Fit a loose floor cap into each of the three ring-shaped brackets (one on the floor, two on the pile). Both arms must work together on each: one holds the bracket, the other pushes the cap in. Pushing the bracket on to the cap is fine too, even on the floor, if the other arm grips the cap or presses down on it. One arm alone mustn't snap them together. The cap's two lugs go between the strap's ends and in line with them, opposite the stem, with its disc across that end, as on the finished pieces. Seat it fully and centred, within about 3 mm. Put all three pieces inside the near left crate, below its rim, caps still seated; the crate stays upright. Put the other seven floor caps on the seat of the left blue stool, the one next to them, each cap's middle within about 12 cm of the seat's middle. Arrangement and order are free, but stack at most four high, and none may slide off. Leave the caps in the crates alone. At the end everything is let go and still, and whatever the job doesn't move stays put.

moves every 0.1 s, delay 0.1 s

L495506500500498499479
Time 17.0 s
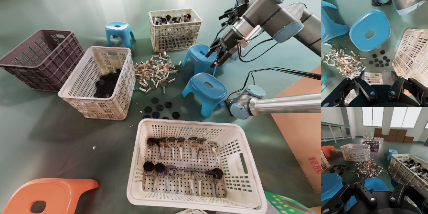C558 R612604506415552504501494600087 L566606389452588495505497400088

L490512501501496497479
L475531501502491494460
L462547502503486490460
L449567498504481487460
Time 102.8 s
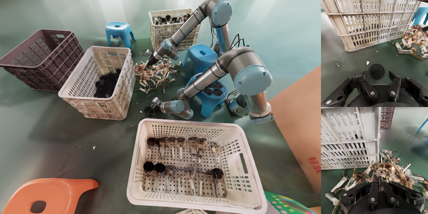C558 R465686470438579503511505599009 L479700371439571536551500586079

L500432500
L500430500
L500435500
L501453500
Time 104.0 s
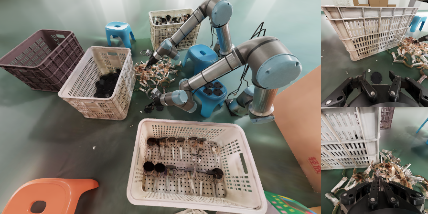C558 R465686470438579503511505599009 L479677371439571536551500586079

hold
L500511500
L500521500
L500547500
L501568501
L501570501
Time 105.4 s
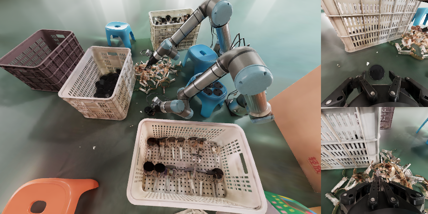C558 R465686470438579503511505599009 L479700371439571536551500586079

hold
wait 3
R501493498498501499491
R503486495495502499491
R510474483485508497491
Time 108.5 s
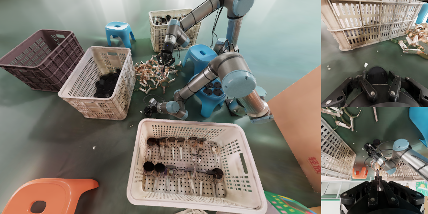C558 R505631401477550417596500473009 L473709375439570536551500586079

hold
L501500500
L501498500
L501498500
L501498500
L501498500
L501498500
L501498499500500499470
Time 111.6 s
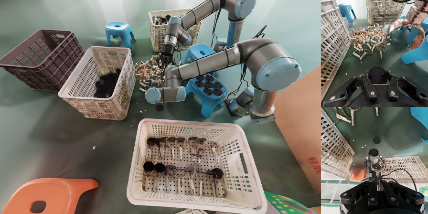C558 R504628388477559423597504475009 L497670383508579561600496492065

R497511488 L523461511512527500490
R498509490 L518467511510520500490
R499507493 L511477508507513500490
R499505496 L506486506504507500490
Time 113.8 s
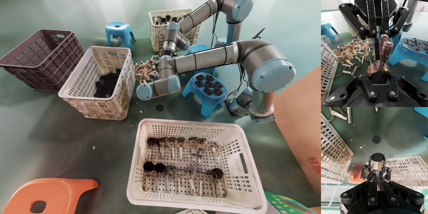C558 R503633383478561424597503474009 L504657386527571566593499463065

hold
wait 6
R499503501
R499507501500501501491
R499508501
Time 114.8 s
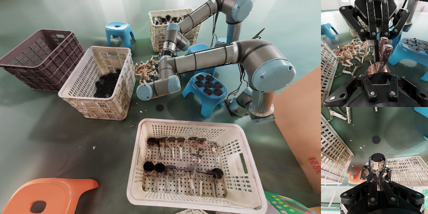C558 R503634383478561424597503474009 L504657386527570566593499463065

R499509501
R499508501
R500509501
R500508501
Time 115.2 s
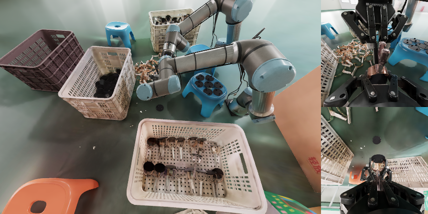C558 R502636383477560424596503474009 L504657386527570566593499463065

R500508501
R500507501
R500506500
R499504500
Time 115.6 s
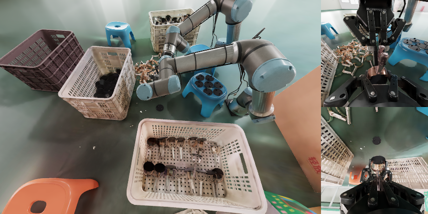C558 R503637383477560424596504473009 L504657386527571566593499463065

R500504500
R500504501
R500504501
R500504501
R500504501
R500504501
R500504501
R500504501500500499524
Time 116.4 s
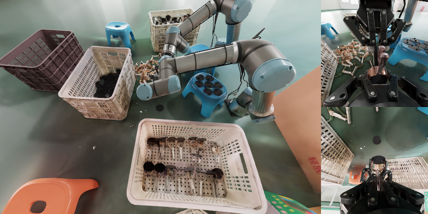C558 R502637383476560424596504473009 L504657386527571566593499463065

R500503502500500499524
R500503502500500499524
R500503502500500499524
R501496508500500500515
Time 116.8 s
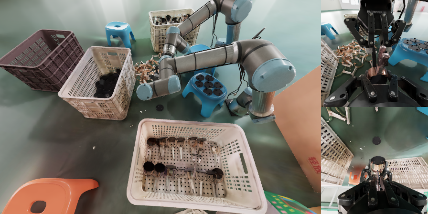C558 R503638383477560424596503474025 L504657387527570566593499463065

R504491513
R508482527502500500500 L498498491
R512473538503500500500 L495496483
R512486540510499499500 L494488462497494495490
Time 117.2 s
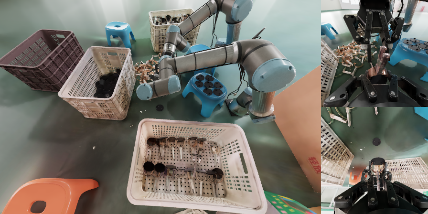C558 R503637386477561424596503473033 L504657386527570566593500463065

R511501539517499498500 L495482444494488490490
R508527535529498497500 L505471429487473478490
R506548533538498495500 L515461419481460467490
R505562531546497494500 L524454414476448459490
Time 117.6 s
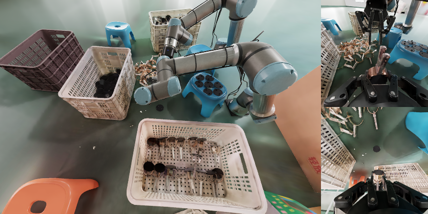C558 R505637395479571433597505474033 L503652375526572565596490473065

R505571530550496493500 L530447411473440454490
R505578531553495492500 L534444410471435452490
R505579531554495491500 L536442410471432451490
R505580531555494490500 L537442409471430452490
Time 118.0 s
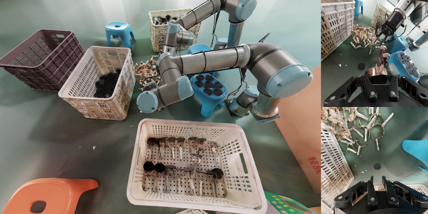C558 R506654402485593466597508479033 L509640353523576561586455523065

R505579531555494489500 L537441409472428453490
R505579531555494489500 L537441409472427455490
R505578530555494488500 L537441409473426456490
R504571528550495489500 L538445409474425457490
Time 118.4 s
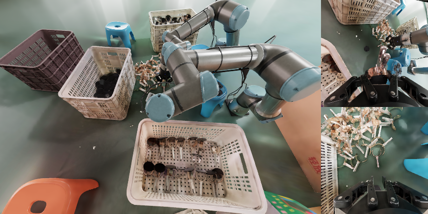C558 R508675410495599510599507487033 L518626332521581555534442574065

R503565525546495489500 L537449409475423458490
R502550519536496492500 L537463409476422460490
R502538514527497494500 L537474409476421461490
R501524508517498496500 L535504414478425464490
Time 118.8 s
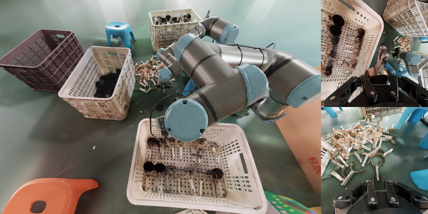C558 R508691417502588547600502492033 L527613310517586548463460584064

R500513504510499498500 L533530419480429467490
R500506502505499499500 L527563435484443474490
R500502500 L521587449488455481490
L515603467492470488490
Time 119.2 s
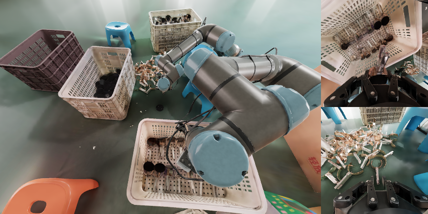C558 R509695418504582557600500494033 L534619290515589543414490551064

L510614480495482493490
L507620490497490496490
L505623495498495498490
L504623498
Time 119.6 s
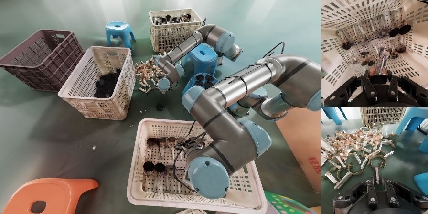C558 R509695418504582557600500494033 L537645284514590541406499533064

L503622500
L503609501
L502595501
L502574501
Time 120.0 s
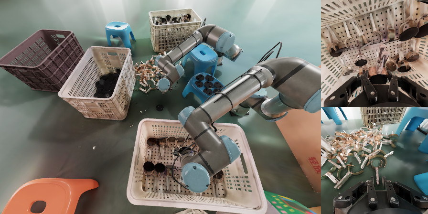C558 R509695418503582557600500494033 L537673284513591540405500532064

L502558501
L501544501
L501534500
L501524500501500499514
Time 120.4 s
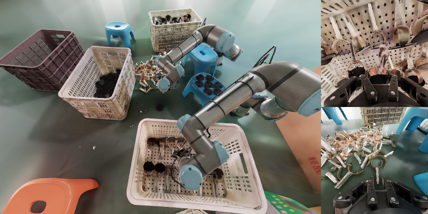C558 R509695418503582557600500494033 L538688284513591540405500532064

L501517500501500499514
L501511500501500499514
L501507500500500500514
L501505501500500500514
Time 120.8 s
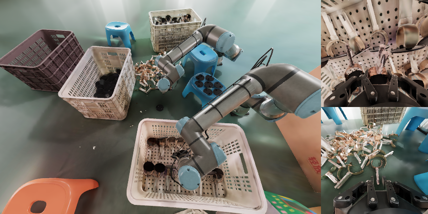C558 R509695418503582557600500494033 L538692284514591540405500532071

L501503501
L501503501
hold
hold
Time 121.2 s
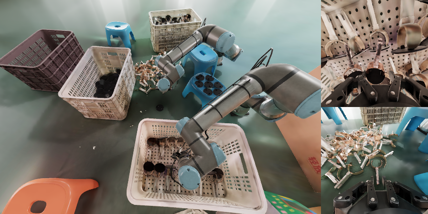C558 R509696418503582557600500494033 L538693284514591540405500532078

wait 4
R500506504 L499490500
R501511509501499500500 L499481500
R502520515501498500500 L499456500
R502527520502497501500 L499433500
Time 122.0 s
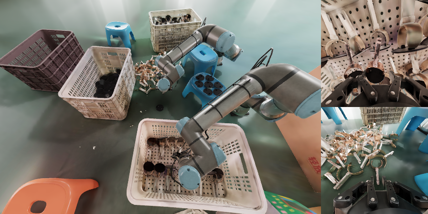C558 R509697419503582557600500494033 L538692284514590540405500532078

R502526519501497501500 L498410502501503501500
R502524517 L497395505501505502500
R501517513 L495385511502511504500
R501512509 L493381516503516506500
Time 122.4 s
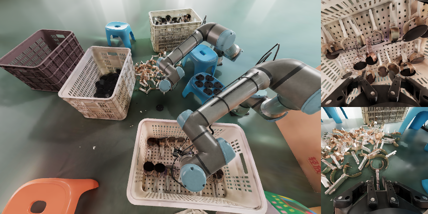C558 R509702423502581558600500497033 L537673284514590541406500534078

R500507505500500500467 L489381526506526509500
R500504502500500500467 L486382534508534512500
R500502501500500500467 L480392548512548517500
L475401560515559521500
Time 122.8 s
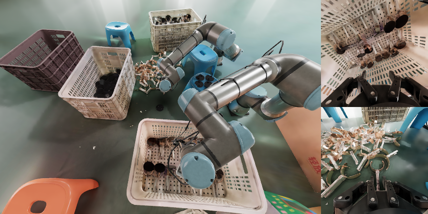C558 R509704425501581558600501497026 L535645289516590541414492551078

R500491500500500500480 L471422569519568525500
R500482500500500500491 L468440576522573527500
R500468500500500500491 L467460579524576529500
R499456499500500500491 L466475581526577531500
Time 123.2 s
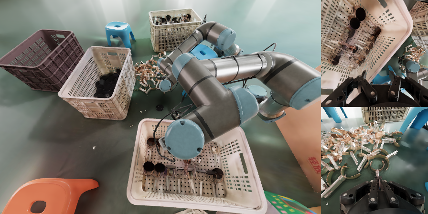C558 R510703425501581558600500497009 L528624305522587544455469584078

R499454499496500501492 L465485581528577532500
R499454498492501502492 L465492582530577533500
R498449495480502505492 L464495582532576534500
R498443493469503508492 L464497582533575534500
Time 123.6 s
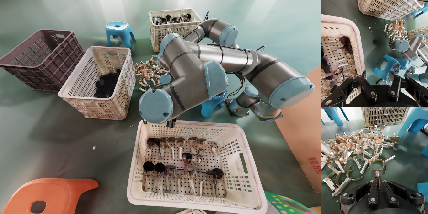C558 R509693425501583556600501497009 L519619324529583547523446581078

R497435491458504510492 L464501582535574535500
R496428489450505511492 L464505582536573535500
R496424488445505512492 L464518582538572536500
R496421487443505512492 L464530582539571537500
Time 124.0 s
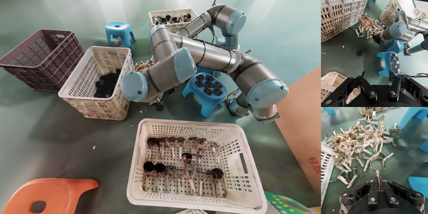C558 R509678423497596528599506492009 L510619343536579550577445532078

R496419487441506512492 L467552577538566535500
R496418487440506511492 L469571572537560533500
R496417488440505510492 L474590561532550528500
R496416488440505509492 L479603551527541523500
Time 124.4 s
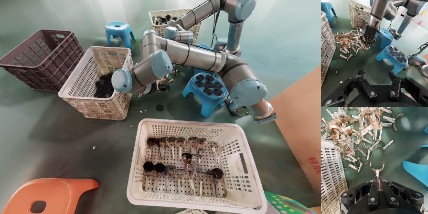C558 R507660420488597480598509482009 L502630362542574552590471469078

R497420489443504508492 L485612539521531517500
R498424491446504506492 L489617529516523513500
R499438493456503505492 L493621520510515509500
R500452495466502503492 L496622513507510506500
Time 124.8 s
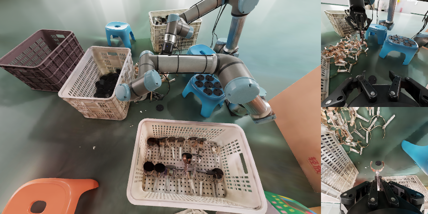C558 R506641417480576438597504475009 L497656372545571554580494440078

R500468497478501502492 L499619508504506503500
R501481499487500501492 L500616505502503502500
R500490499493500501492 L501595503
R500495500496500500492 L501576502
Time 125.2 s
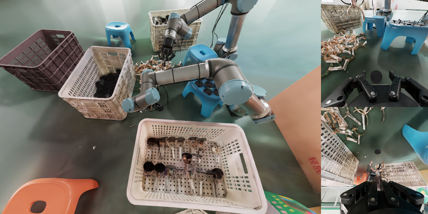C558 R506632416478559423596500473009 L496684374546571554576500435078

R500498500 L502550501
L501531501
L501517501
L501509501
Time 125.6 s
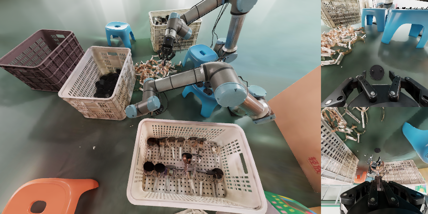C558 R506631416478557421596500473009 L496698375546571554576500435078

L500505501
L500503500
L500501500
hold
